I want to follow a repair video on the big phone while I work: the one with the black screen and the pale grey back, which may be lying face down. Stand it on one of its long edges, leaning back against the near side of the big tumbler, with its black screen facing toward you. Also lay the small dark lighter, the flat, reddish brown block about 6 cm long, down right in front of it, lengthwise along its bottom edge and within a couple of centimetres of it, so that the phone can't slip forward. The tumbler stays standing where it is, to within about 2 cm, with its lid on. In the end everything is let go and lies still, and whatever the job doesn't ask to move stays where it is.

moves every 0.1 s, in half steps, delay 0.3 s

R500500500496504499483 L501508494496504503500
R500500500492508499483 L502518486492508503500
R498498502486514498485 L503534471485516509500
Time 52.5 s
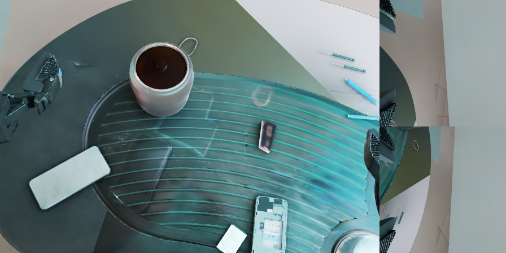C568 R583629307473529592596503527083e586642178 L444624332513526596599501486082e426654212

R496500503477522498492e520538641 L505550459480522514500e421474477
R477508506477524494500e545516628 L502556453478526516500e406464472
R467526510474526492500e585468558 L496562452476526516500
R470534503477522494500e586454514 L496542468486516511500
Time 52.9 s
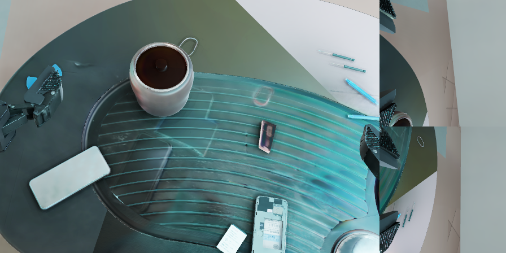C568 R582632307480539590598507519066e588645186 L446629328521533592597504477082e422652211

R453552496471522497500e588446505 L498532474487512508500
R442572494467524500500e574454516 L503536471485516509500e441462486
R430584494465522500500e555466535 L500540467484518511500e426448484
R442564492476512500500e530482531 L496530478489510508500
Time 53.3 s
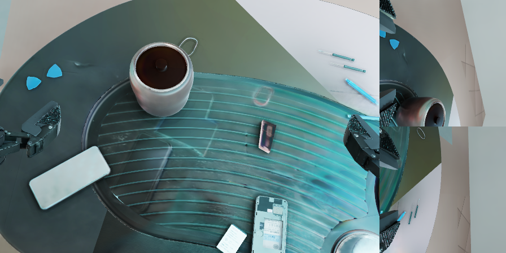C568 R578632309492546588600504507065e597644198 L446639320531547583592508461082e407645207

R445548497482506501500 L500528478489510506500
R452544504482514499500 L505534471487516508500e447452489
R436552505480514501500 L504544467484518511500e435436489
R452536502488506502500e537468550 L500534476487512508500
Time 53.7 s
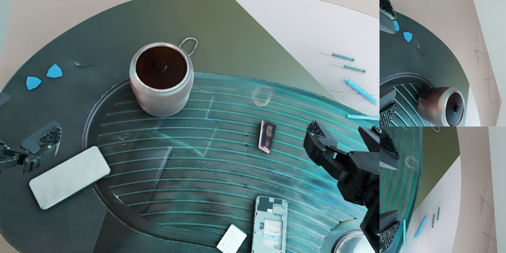C568 R569643309503560580600504494065e606638202 L447644315535555576587509452082e398639205

R459538497489504498500e575422556 L502530477489512506500
R455548496487508498500 L505534473487516506500
R446560491486508498500 L502540467485516509500e458444503
R464548490489506498500e540382615 L502528477489512508500e466452504
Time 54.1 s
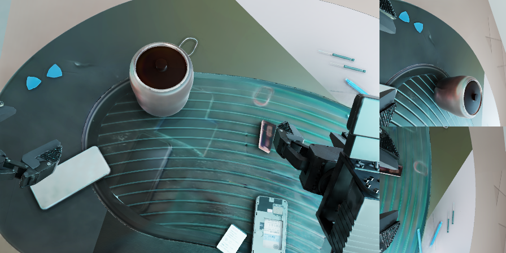C568 R560651310511568572598503483065e610634215 L448651310540564566581509442082e387629204

R471554483491506495500e517412599 L501532473487512508500
R474564476495506495500e499438585 L505538469485516509500
R471574471495506495500e485456580 L504542467484518511500
R479558475495504495500e483452576 L502526479491512506500e478460514
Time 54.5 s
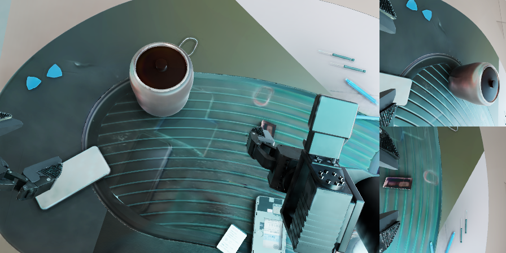C568 R550659309512573567598503479065e621616232 L448657305542571556574508434082e381621205

R491538483497502494500 L502526479491512506500e480460516
R501520494499502494500 L501534471487514508500
R500510498e480448558 L503534471485514509500
R498504500e478448559 L502524479489512506500
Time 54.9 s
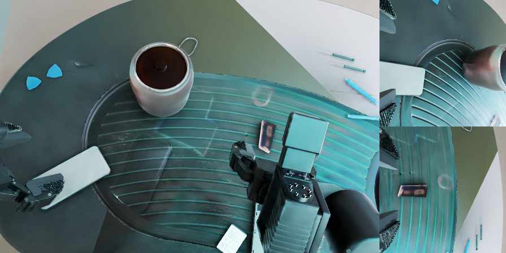C568 R545667306513575565597503477065e620607245 L449663300544577546567506426082e377614208

L502516487495508505500
R504502499 L501512492497506505500
Re492488514 L502512489494506503500
Re492486514 L500512490494506503500
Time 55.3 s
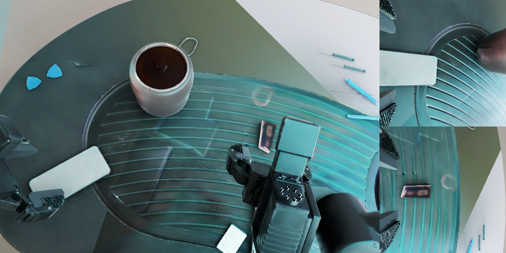C568 R544670305515575565597501476065e616599256 L450669295544583535560502420082e375609212

L501512492496506503500
L501512492496506503500
L501512492494504503500
L501508494
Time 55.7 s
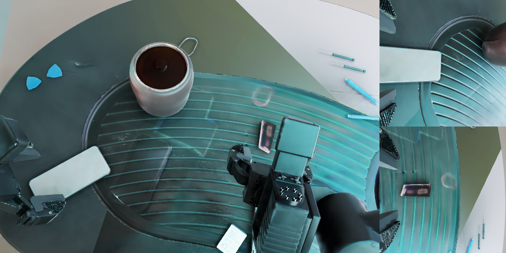C568 R545670305516574565597500476065e615596258 L450671292543585531556501417082e375607214

L502504498e497492505
L500502498500502500500e496488503
Re493490509
Re493492509
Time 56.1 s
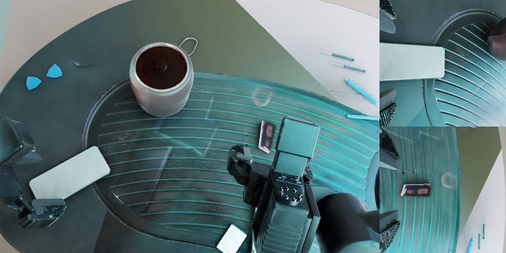C568 R545670305516575565597500476065e615596258 L450673291542586527554500416082e375607215

hold
hold
hold
hold
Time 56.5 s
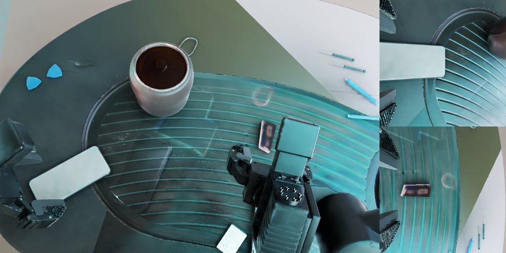C568 R545670305516575565597500477065e615595259 L450673291542586527554500416082e374606216

hold
hold
hold
R501508508 L507500507
R505516515 L514498512498498500500
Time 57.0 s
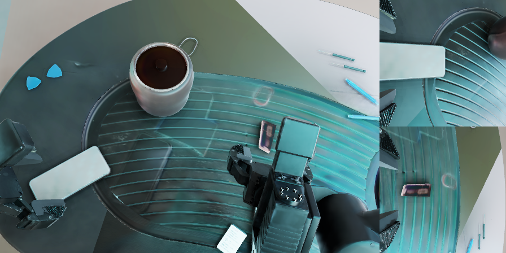C568 R545670305516575565597500476065e615595259 L450673291542586527554500416082e374606216

R510520521502500498484 L518508511
R511520518502500498484 L518516511
R509518515500500498487 L511520506
R508516513500502498494 L511518504e502502510
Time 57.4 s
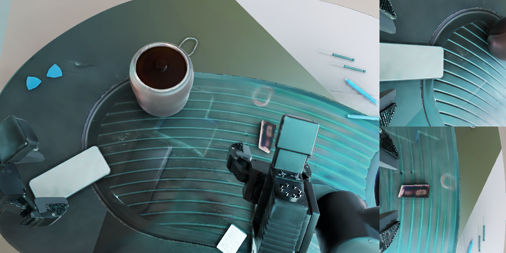C568 R545672307515574565597501477064e615595259 L451674292542587527554500416082e376609218

R506510509 L505510503e497494509
R503506504 L504508501
Re495490509 L505510503
R500502502e495488509 L509512503
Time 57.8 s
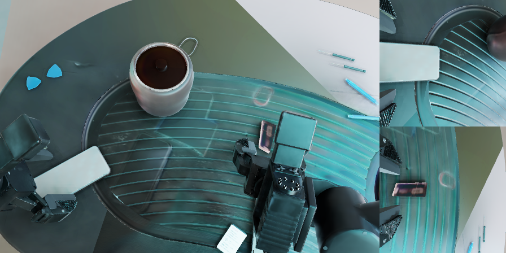C568 R547675310516574565597500476050e614595259 L454677294542587527554500416082e377612220

R503500504 L509512503
R503502504 L507510503
L502506502
Le497494505
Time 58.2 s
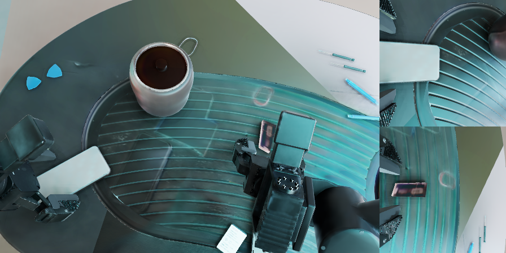C568 R547675310516574565597500476050e613594261 L454679294542587527554499416082e378612221

R500500500500500500460 L502500500500500500460
R500500500500500500460 L500500500500500502460
R500500500500500500460 L502500500500500500460
R500500500500500500475 L502502498500500500460
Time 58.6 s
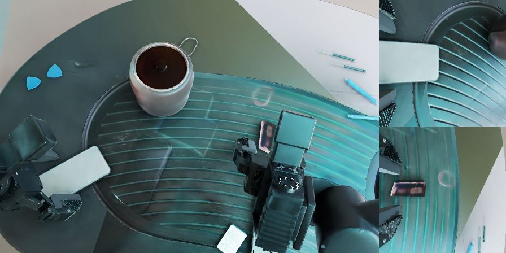C568 R547675310516574565597500476047e613595260 L455680294542587527554499416081e378613221

R500500500500500500479 L501504496500500500460
R500500500500500500479 L499504496498500500460
R500500500500500500479 L499504496498500500460
L499504496
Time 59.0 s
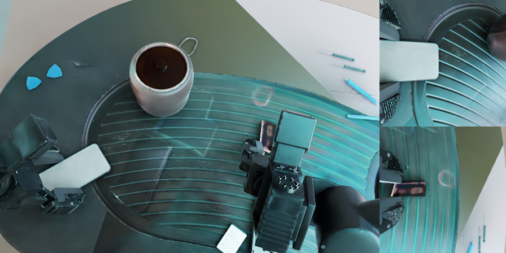C568 R547675310516574565597500476022e613594261 L455679295542586528554500416064e378613221

L499504496
L499504496
L499504496
L499504496
L499504496
L499504496
L499504496
R500482500 L499488496
R500462500 L499472496
R496458503500494500490 L500444502
R490468504502490500490 L502422512
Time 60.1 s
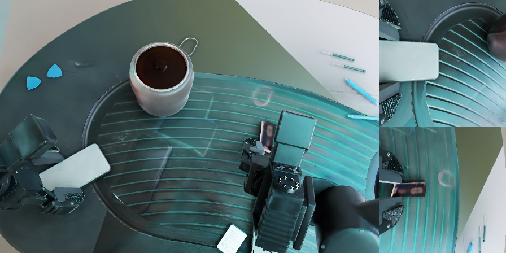C568 R547675310516574565597499476022e614594260 L455679295542587527554500416064e378612222

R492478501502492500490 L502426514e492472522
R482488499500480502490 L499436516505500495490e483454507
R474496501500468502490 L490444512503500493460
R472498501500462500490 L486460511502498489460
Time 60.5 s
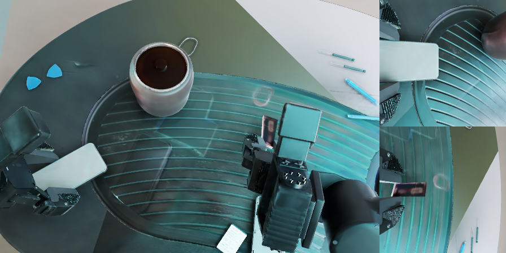C568 R546670310515574565598499479022e615590259 L455672293541588525554498416064e378612223

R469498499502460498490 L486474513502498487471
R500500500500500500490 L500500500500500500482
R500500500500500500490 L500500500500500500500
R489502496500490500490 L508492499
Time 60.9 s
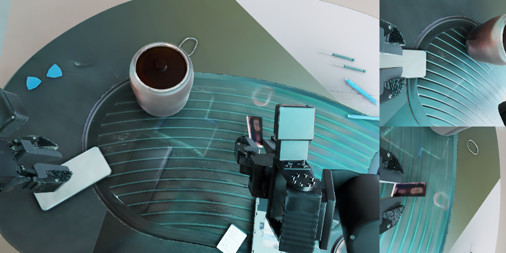C568 R541669310500574567600500500022e619587256 L454661295546584527554497416019e374603223

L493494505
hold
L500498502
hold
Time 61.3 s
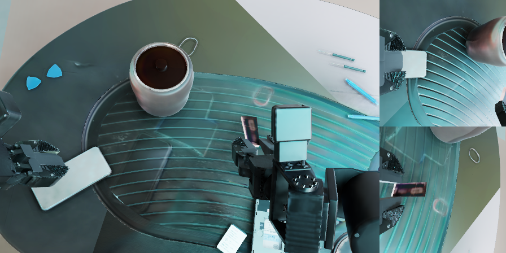C568 R539668310495574567600500507022e620585255 L453660295548584527554495416000e373601221

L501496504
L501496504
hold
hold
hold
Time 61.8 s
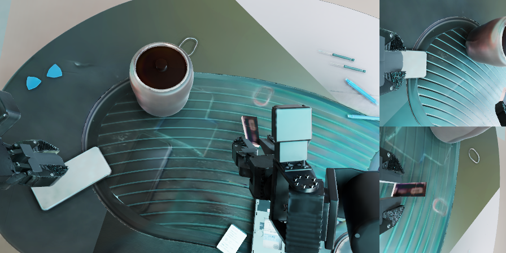C568 R539668310495574567600500507022e620585254 L453660295548583527554496416000e373601221

R494498501500494500490 L499516494500500502540
R490496500500490500490 L496530490501500506540
R482498501500478500490 L494554479499502508540
R473500499498468500490 L494566475500502510540
R487498504500480500490 L496548478499500508540
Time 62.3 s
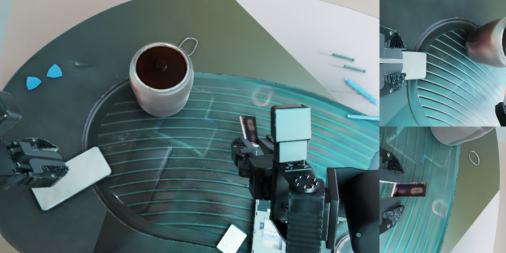C568 R538668310493574567599500510022e620585254 L453661295547584528555497416015e373601221

R485498505502478500490 L502524486498500502536
R474502501500466500490 L501512494500500502522
R472500503500462498490 L499508496500500502511
R473498507502462498490 L500504498
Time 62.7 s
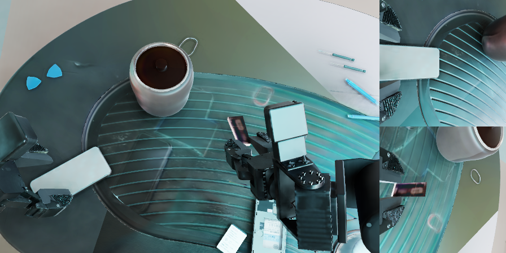C568 R534668309481574564596501528022e622582252 L452671292543586528554500416066e373602219

R470498505502462500490e502498498
R472500503500462500490e500500500
R472500505500462500490
R470500505502462498490
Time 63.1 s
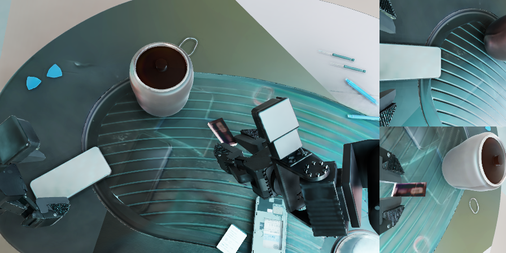C568 R527668309464574557584500554022e622579251 L452672292542586528554501416083e373602219

R468498505502462498490
R468498504500460500490
R471498507500460500490
R471500507502462500490
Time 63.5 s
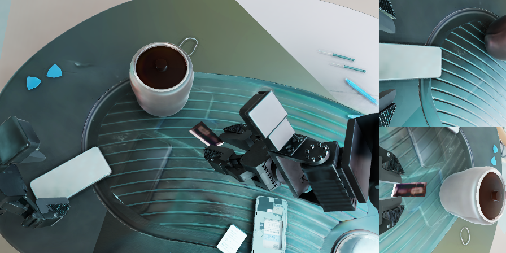C568 R520668308449574544566500576022e621578253 L452672292542587528554501416083e373602219

R468498505502462500490e482506523
R468500504500462500490e480508526
R468502504500462500490
R470504503500466500490
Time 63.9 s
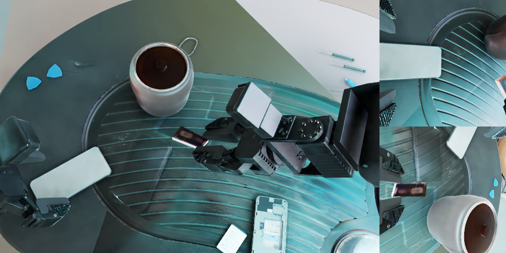C568 R514668308440574529544500590022e618576257 L452672292542586528554501416083e373602219

R483504505500478500490
R489508504500486500490
R488510502500486500490
R487512498500486500490
